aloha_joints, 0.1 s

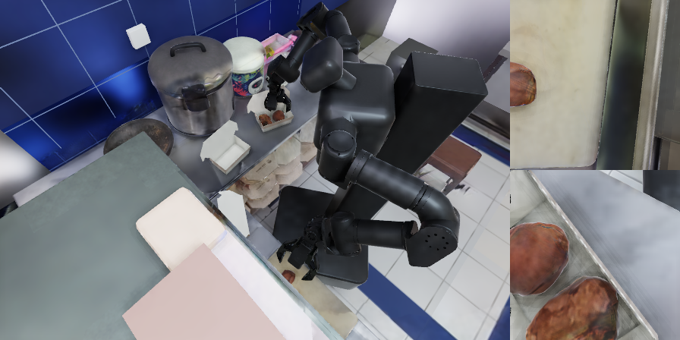R joints 95 -103 -53 -127 -5 52 48, 244 -399 64, -13 -13 -98, 99 -2 -13, 85. L joints 90 25 26 -145 87 -5 51, 46 464 111, 21 44 -87, 90 -43 1, 95. Camera 121 708 1194, 12 -52 -84, -97 -23 0
[1.574, 0.433, 0.450, -2.536, 1.510, -0.089, 0.893, 1.00, 1.657, -1.800, -0.932, -2.212, -0.089, 0.910, 0.832, 0.90]

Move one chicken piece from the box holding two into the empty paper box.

[1.574, 0.433, 0.450, -2.536, 1.510, -0.089, 0.893, 1.00, 1.684, -1.824, -0.936, -2.191, -0.110, 0.918, 0.794, 0.86]
